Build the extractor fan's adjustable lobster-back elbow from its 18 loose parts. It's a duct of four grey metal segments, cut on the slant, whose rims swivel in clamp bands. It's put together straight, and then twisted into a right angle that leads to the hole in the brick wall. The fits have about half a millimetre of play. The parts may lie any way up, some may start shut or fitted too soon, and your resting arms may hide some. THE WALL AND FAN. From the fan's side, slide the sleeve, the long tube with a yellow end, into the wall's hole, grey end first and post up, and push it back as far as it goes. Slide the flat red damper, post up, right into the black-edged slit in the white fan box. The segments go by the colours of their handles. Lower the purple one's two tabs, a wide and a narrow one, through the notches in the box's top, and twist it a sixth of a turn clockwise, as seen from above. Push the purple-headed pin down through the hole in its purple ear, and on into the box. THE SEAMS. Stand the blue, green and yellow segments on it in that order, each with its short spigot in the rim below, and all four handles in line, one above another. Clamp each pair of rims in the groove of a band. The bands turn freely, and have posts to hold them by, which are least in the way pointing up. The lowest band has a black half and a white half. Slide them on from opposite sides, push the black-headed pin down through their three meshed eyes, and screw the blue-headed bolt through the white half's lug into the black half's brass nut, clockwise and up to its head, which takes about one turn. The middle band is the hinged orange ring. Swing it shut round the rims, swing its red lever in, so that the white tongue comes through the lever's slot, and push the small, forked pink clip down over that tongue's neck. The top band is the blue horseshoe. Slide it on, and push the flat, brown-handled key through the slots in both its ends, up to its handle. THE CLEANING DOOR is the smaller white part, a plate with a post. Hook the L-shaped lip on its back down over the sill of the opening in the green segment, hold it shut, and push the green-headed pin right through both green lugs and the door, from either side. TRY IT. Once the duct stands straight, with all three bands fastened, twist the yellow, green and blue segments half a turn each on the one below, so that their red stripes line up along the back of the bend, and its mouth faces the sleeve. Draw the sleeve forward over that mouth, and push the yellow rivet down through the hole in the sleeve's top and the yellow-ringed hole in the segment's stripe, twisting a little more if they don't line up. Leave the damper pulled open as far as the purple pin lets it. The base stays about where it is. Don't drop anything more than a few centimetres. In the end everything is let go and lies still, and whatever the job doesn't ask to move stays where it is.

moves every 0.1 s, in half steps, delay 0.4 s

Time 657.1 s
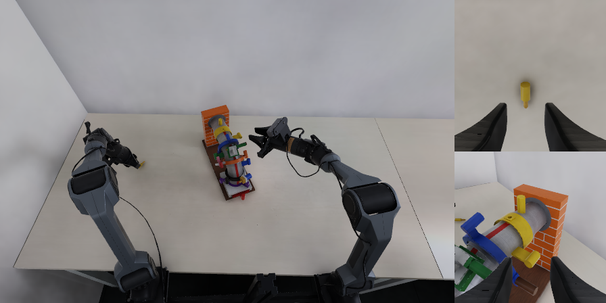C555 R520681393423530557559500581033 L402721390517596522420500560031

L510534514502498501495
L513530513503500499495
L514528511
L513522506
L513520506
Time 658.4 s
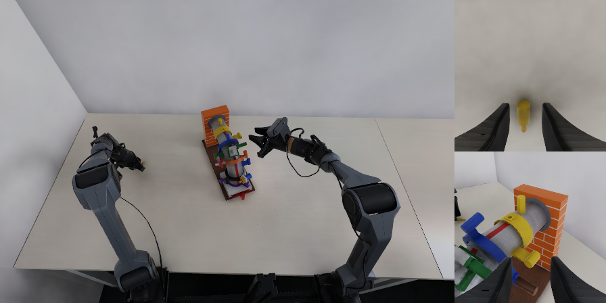C555 R520681393423530557559500581033 L403731392517596521419502559027

L509504504
L509504501
L504502500
hold
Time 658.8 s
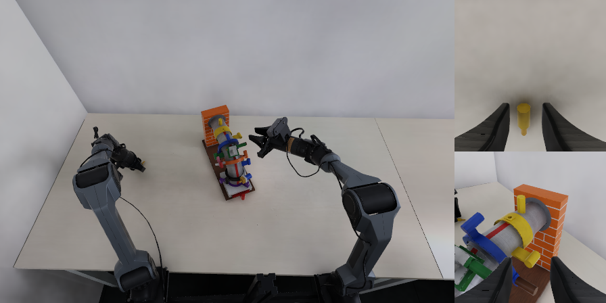C555 R520681393423530557559500581033 L404732392517596521419502559027

hold
hold
L499500502502500501473
L497500501502500501473
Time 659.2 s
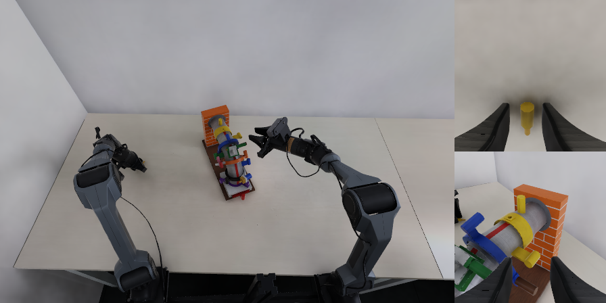C555 R520681393423530557559500581033 L405732392517596521420502560027

L497500501500500500488
L498500499500500500491
L498500499500500500491
L498500499500500500491
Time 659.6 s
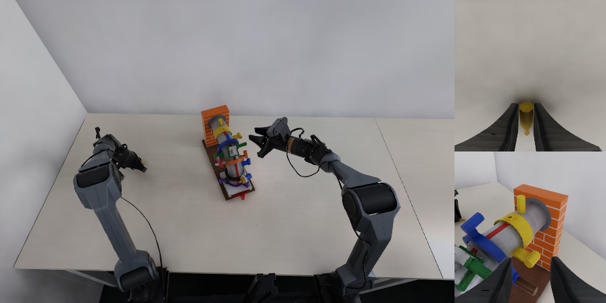C555 R520681393423530557559500581033 L405732393517596522420501560010

L503470499501502506491
L504440500502506508491
L514432504507518519491
L520436506510528525491
L526448507512534529491
L527460506514536530491
